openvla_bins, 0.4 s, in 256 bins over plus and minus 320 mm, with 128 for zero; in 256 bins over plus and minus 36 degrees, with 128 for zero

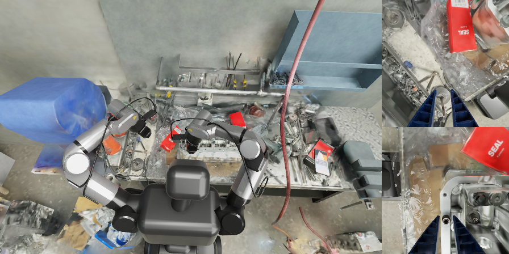R -3 127 1167, -17 52 84, 1 -85 53, 20. L -241 44 1121, 15 34 93, 78 53 -32, 20. Camera 1207, 1 -53 -85

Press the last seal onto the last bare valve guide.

128 124 121 127 128 128 0 128 128 128 128 128 128 51
